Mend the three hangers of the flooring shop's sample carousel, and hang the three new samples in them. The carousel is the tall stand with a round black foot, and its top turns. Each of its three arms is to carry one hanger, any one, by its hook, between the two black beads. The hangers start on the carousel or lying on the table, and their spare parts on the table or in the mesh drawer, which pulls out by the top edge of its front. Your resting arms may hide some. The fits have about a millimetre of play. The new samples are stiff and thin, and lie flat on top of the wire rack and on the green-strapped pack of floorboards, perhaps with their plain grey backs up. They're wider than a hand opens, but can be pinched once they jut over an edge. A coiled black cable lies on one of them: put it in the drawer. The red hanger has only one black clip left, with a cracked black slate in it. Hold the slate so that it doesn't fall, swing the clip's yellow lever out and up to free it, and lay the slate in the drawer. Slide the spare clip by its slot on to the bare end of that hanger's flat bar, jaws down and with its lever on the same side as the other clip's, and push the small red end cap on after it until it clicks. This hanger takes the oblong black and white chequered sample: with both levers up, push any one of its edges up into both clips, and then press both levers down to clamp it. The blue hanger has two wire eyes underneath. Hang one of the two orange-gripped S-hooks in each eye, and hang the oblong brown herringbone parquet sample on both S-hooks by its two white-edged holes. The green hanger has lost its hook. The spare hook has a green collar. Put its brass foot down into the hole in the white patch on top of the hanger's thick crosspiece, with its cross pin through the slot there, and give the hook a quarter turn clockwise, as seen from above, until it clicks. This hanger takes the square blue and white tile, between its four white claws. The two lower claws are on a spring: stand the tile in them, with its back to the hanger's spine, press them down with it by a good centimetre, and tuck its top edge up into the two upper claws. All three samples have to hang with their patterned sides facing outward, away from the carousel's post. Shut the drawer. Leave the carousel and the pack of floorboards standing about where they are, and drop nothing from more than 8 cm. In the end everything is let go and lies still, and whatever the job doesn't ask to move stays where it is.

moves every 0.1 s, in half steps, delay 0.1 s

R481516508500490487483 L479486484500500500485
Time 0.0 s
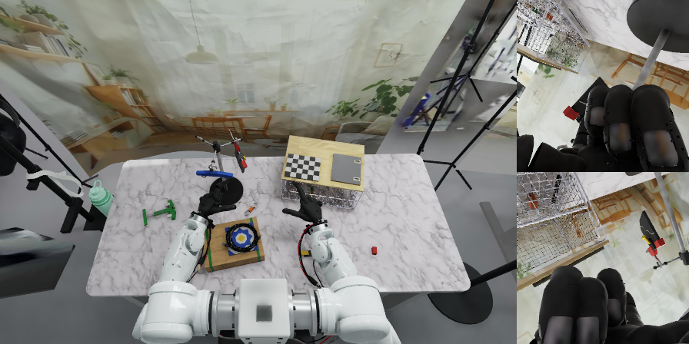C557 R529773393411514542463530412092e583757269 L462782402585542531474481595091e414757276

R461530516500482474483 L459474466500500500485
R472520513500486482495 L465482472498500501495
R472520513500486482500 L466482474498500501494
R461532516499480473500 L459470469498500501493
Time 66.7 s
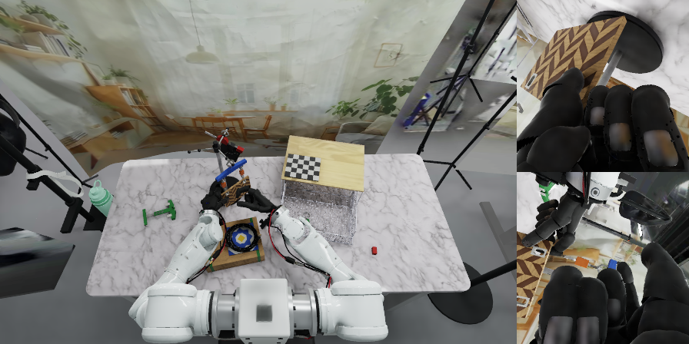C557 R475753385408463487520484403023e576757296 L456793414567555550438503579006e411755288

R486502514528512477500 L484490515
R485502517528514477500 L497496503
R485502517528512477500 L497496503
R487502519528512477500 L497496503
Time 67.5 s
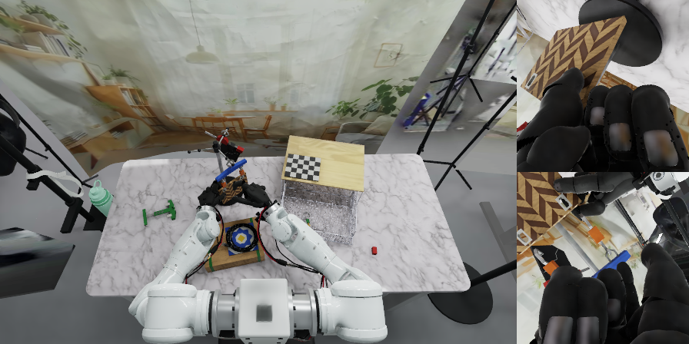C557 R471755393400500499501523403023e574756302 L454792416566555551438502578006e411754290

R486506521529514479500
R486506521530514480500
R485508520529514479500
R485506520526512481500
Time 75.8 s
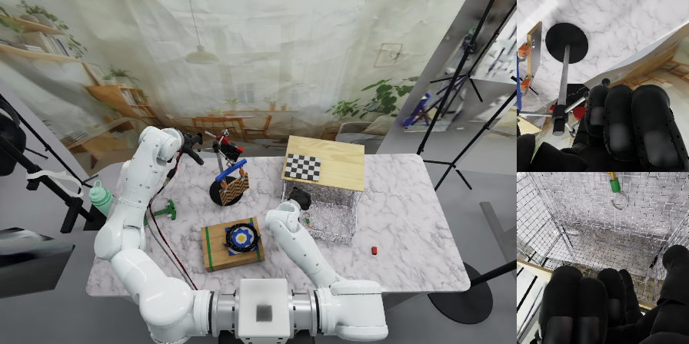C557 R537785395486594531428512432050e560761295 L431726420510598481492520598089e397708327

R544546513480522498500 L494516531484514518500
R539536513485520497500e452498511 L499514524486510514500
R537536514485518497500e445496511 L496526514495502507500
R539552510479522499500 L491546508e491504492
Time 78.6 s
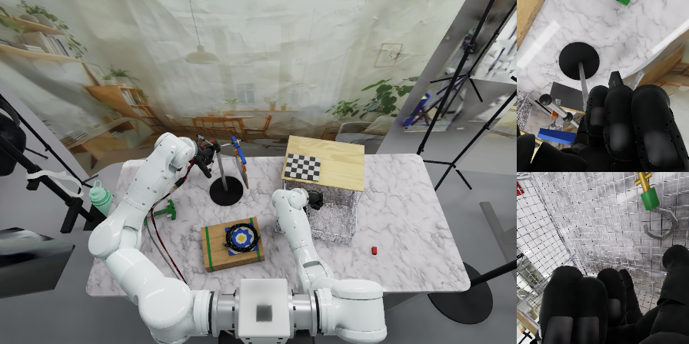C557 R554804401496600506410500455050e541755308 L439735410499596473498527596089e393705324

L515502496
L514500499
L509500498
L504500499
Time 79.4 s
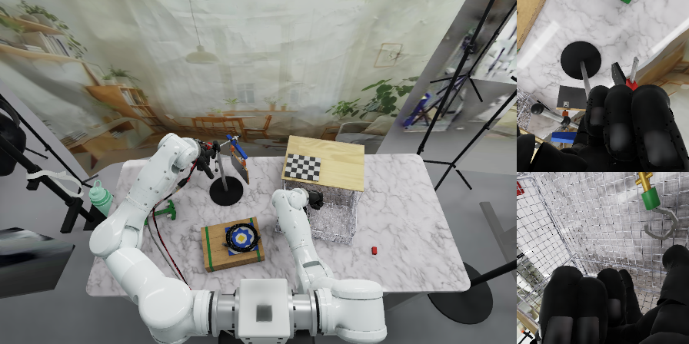C557 R554804401497600506410500455050e541755307 L441736409499596473498527596089e394705325

hold
hold
hold
hold
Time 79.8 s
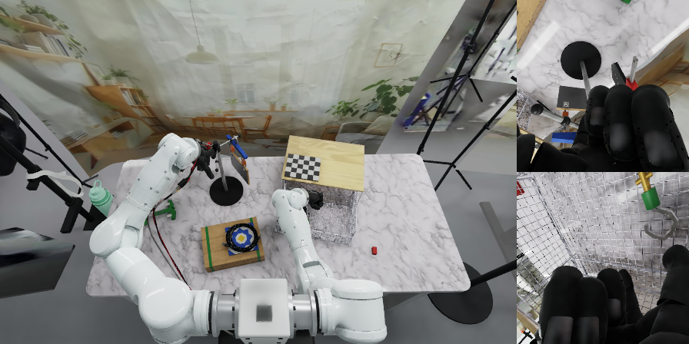C557 R554804401497600506410500455050e541755307 L441736409499596473498527596089e394705325

hold
hold
hold
hold
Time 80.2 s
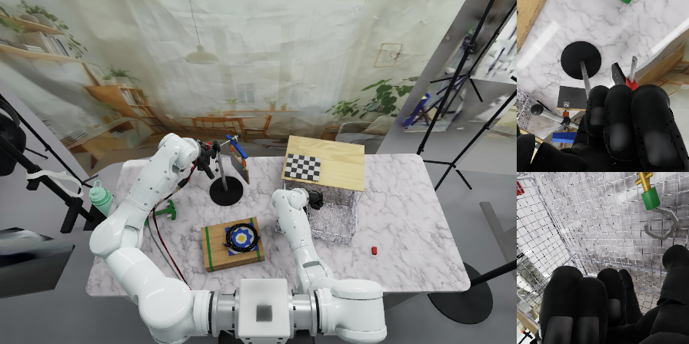C557 R554804401497600506410500455050e541755307 L441736409499596473498527596089e394705325

hold
hold
hold
hold
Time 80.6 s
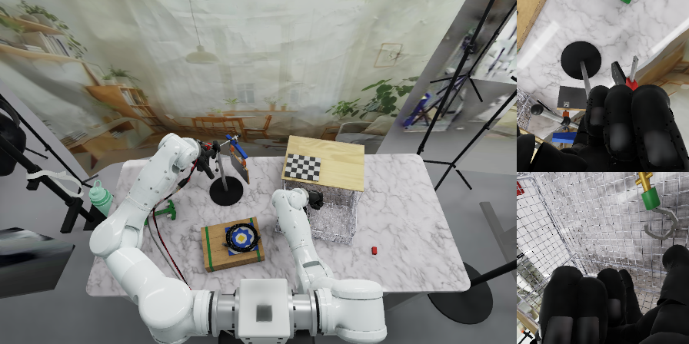C557 R554804401497600506410500455050e541755307 L441736409499596473498527596089e394705325

hold
hold
hold
hold
hold
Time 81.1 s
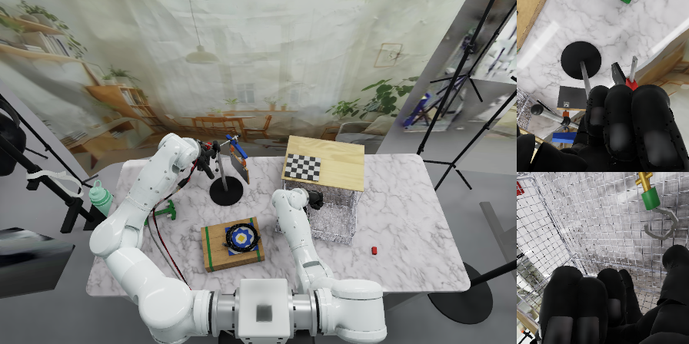C557 R554804401497600506410500455050e541755307 L441736409499596473498527596089e394705325

hold
hold
hold
hold
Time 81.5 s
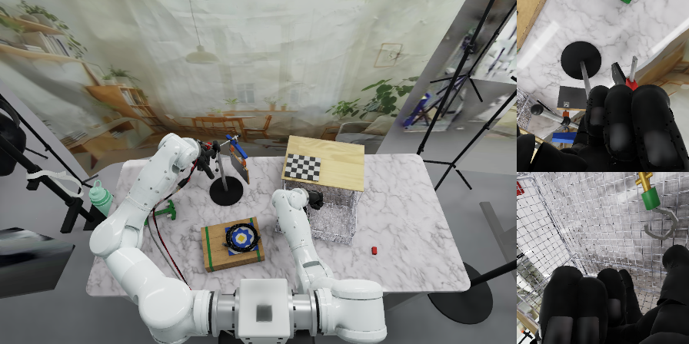C557 R554804401497600506410500455050e541755307 L441736409499596473498527596089e394705325

hold
hold
hold
hold
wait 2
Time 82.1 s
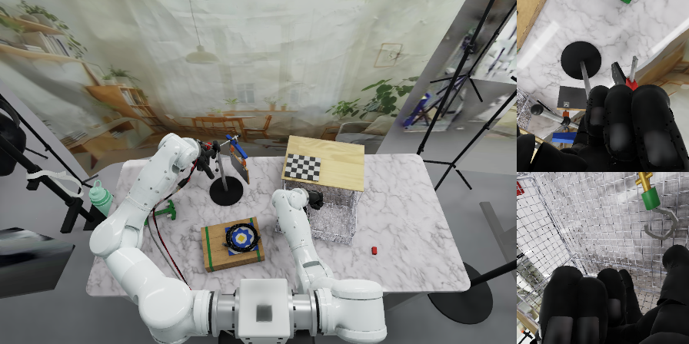C557 R554804401497600506410500455050e541755307 L441736409499596473498527596089e394704325

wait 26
R490512485500500500496 L499472493500500497500
R479526471 L497442484502498496500
R480524475 L495444491505496496500
R485524484 L486478496507488492492
R487528487502498499500 L480508491510480487492
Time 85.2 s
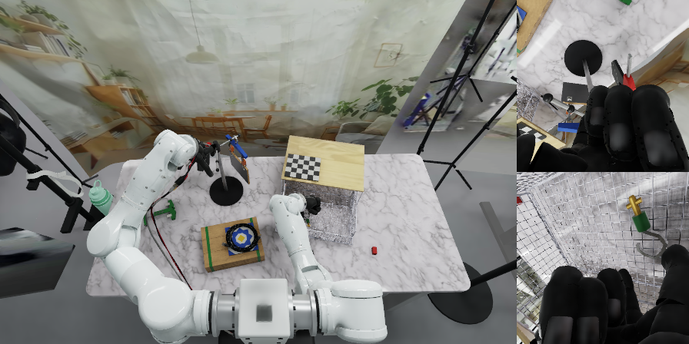C557 R551808397497600507410500456048e540756304 L441728407503597474496526597086e391703322

R488534489500498500495 L470526488513474481492e456508443
R493534495500500500495 L466536487512472480495e454510434
R499518498500500500492 L461546483510472481500
R499508498498500501494 L463548483512472480500
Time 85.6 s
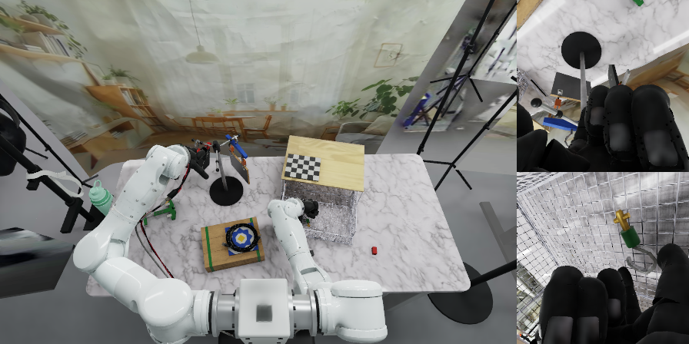C557 R550814395497600507411500455040e539757303 L436735404522597486481519596077e384705312

R500504500500500500492 L461550483512470480500
R500504500500500500495 L461554483510470481500
R502504499500500500486 L465546485509476485486
R502502499500500500488 L471536487505482491486
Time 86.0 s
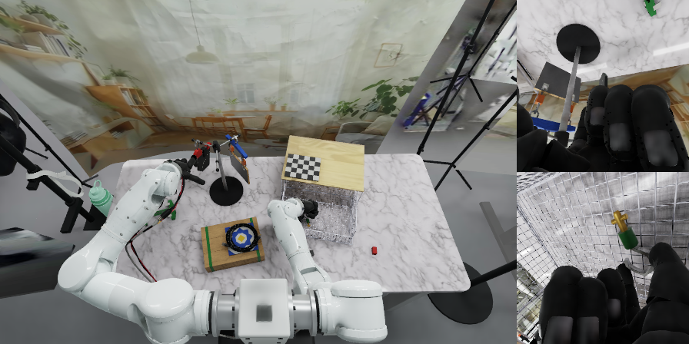C557 R549814396497600507411500455032e539757303 L430744402537593499465515592068e378706299

R502502499499500498490 L468542490508478488500
R500502497497500500490 L461556487513472484500
R502502499498500501490 L456566484510470487500
L461564483508472488500
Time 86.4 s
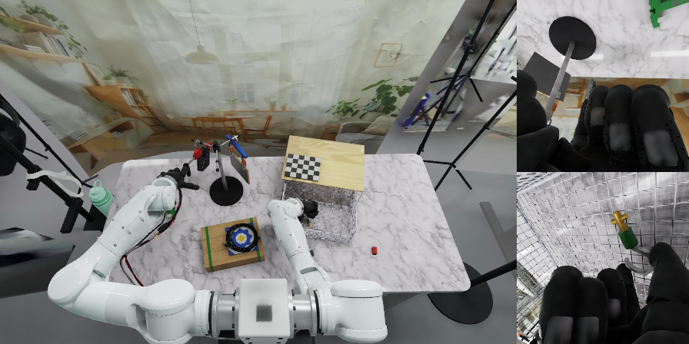C557 R549814396497600507411500455031e539757303 L424754400546588514450513586063e376706291

L467552488508476491486
L470544488507480492486
L467548491508476491500
L460558489511468491500
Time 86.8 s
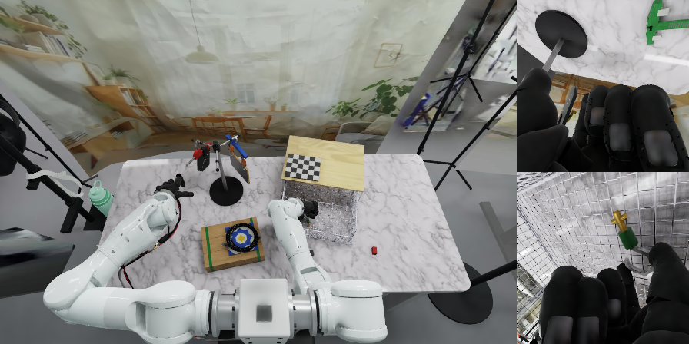C557 R549814396497600507411500454031e539757303 L418764398550582528437512577049e375706287

L472544491506480495500
L478542492503482495500
L468544498509472492500
L469548494506474495486
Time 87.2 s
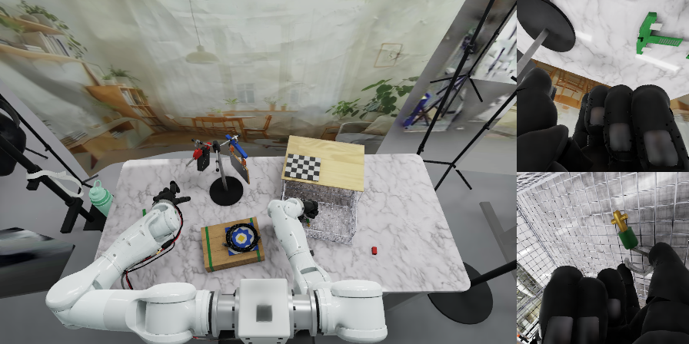C557 R549814396497600507411500454031e539757303 L412773397548578541425512565049e376710285

L477540493505480496486
L469542497506474495500
L462556495508466494500
L461560493509462495500e530574489
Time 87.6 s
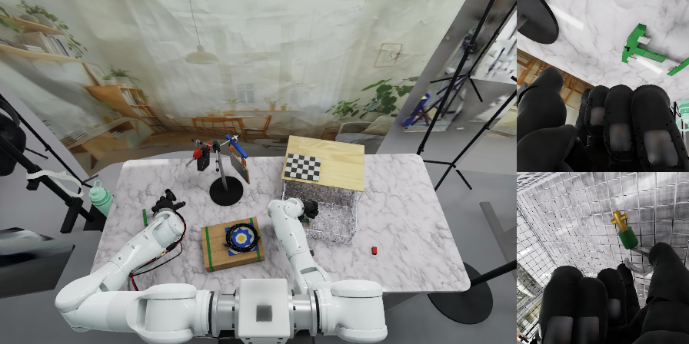C557 R549814396497600507411500454031e539757303 L407783396542574553414513550035e379719284

Re510502502 L461560493507462497500
Re510502502 L461560493505462496500
L458558493504460499500
L458556496504460499500
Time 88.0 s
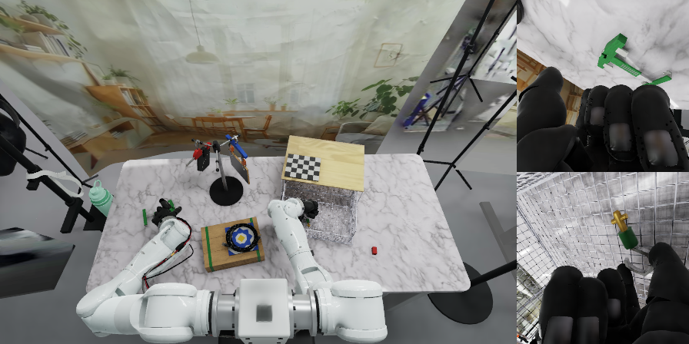C557 R549814396496600507411500454031e540757303 L399794394526570566404512525035e387734283

L458558496503460500500
L458550496503464503500
L465542498500470503500e540536521
L467530501500474503500e530522524
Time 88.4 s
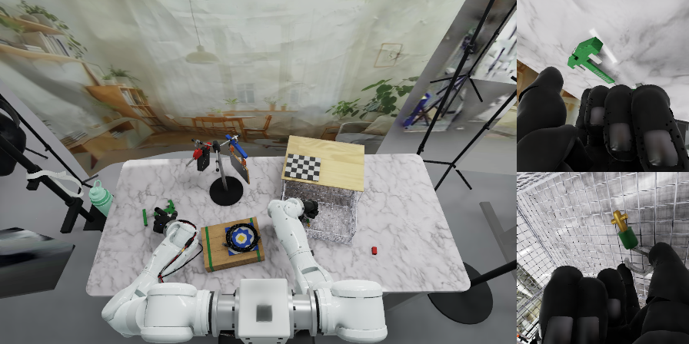C557 R549814396496600507411500454031e540757303 L392806393509570571401512500035e397745285

L480512504501486504500
L486512501501490502500
L482514500501488502500
L480514501500486503500
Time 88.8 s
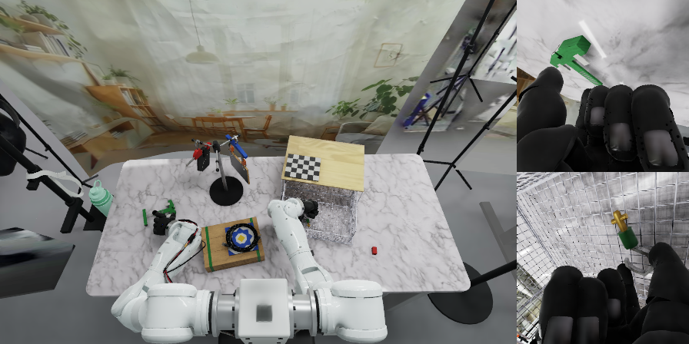C557 R549814396496600507411500454031e540757303 L389809393501570571401511491035e401748288

L481508502500488503500
L484506503501490502500e507500515
L483506501501490502500e504500515
L486506501501492504500
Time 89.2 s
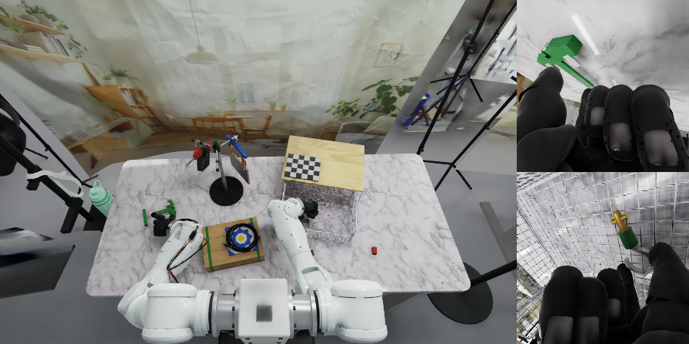C557 R549814396496600507411500454031e540757303 L387812393496570571402510484035e404750290

L486508501500492503500
L490504500
L491498502
L493496501
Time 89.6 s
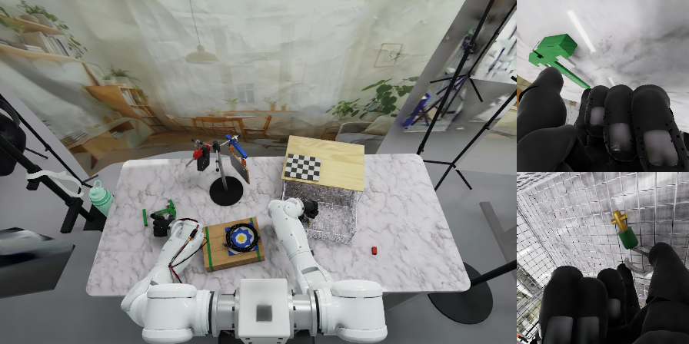C557 R549814396496600507411500454031e540757303 L386813393493570571402509481035e406751291

L493496501
L493496501
L493496501
L494496499
L496496501
hold
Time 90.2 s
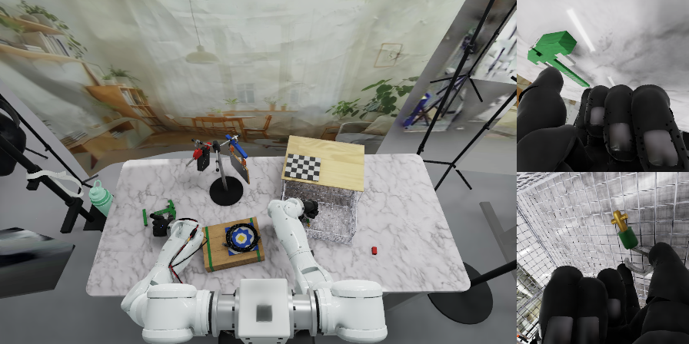C557 R549814396496600507411500454031e540757303 L385813393492570571402509481035e406751292

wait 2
R499482498 L517512505
R500468500 L533522509
R498466507 L536524507500498500500
R498466507 L525520508500498500495
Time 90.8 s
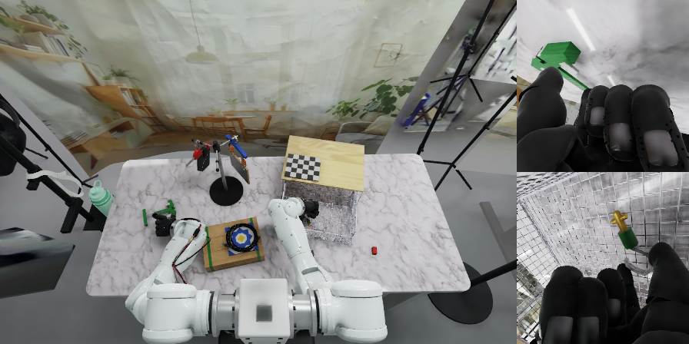C557 R550811395496600505411499455031e540757303 L389815394491570571402508480035e409752294

R497466505 L517518512502500499495
R498466507 L514516511
R498472507 L512514508
R498480507 L511510504
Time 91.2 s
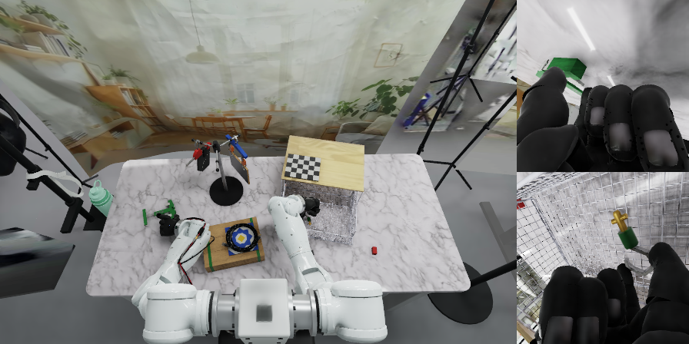C557 R550806395496600505411499455031e540757303 L391818396491569571403509479031e412753296

R497488505 L508510507499500498495
R497490505 L505512509499500498495
R497492505e486498499 L504512512
R497492505e486498499 L504514512
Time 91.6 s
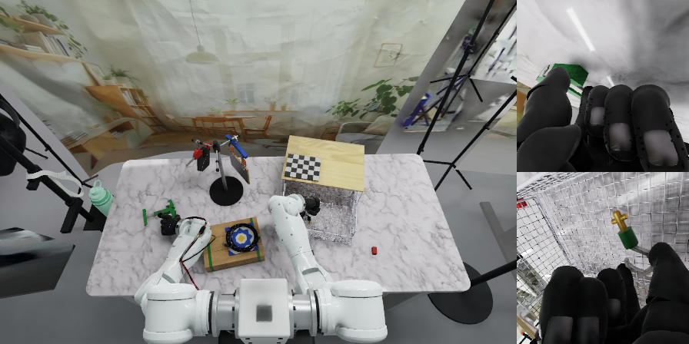C557 R550805395497600505411500455031e540757302 L391820397491570571403509479026e414753298

R494494505 L505510506500502500495
R497494505 L506506501500502500495
R497494505 L504504499499500498492
R497496503 L504504499499500498494
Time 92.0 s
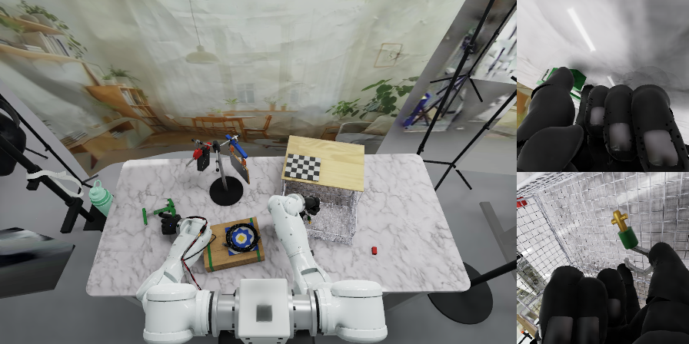C557 R550805395497600506411500455031e539757302 L391821398491570571403509479017e415753299

L504504499499500498491
L503504500500500500493
L503504500
L503502500500502500505
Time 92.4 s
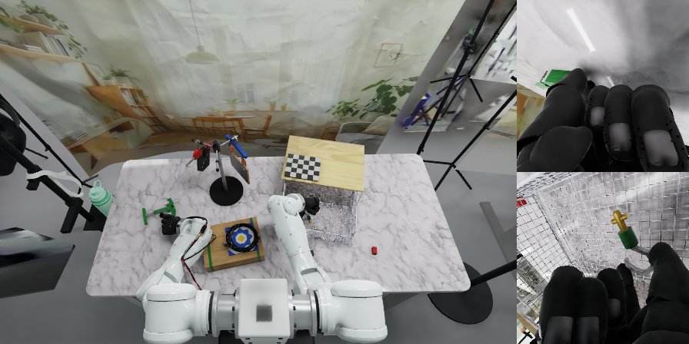C557 R549804395496600506411500455031e539757302 L391821398491570571403509479002e415753300

hold
hold
hold
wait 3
L499476493500500500518
